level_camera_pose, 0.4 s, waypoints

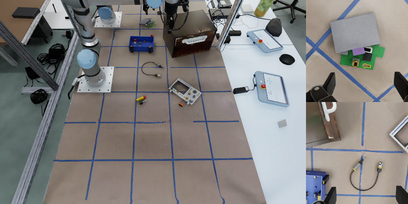R 97 663 905, -3 100 -2, 5 -2 -100, 88. L -30 882 1443, 0 100 2, 71 -1 71, 88. Camera 1006, 0 87 49, 100 0 0
R524666476497600498505498400088 L493721611500600502571499571088

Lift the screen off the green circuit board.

L489725611500600502555499584088
